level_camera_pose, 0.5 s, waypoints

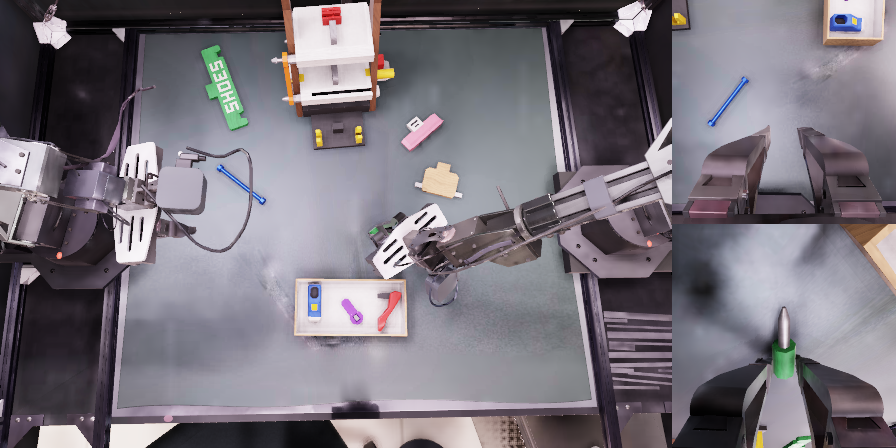R 76 784 147, -39 89 22, -73 -16 -66, 16. L -210 614 138, 35 94 0, 1 0 -100, 22. Camera 802, 0 98 21, 100 0 0
R519696287461589522427484434016 L448654285535594500501500400022

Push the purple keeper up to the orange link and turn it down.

R519696287461589522427484434029 L448653285535594500501500400023
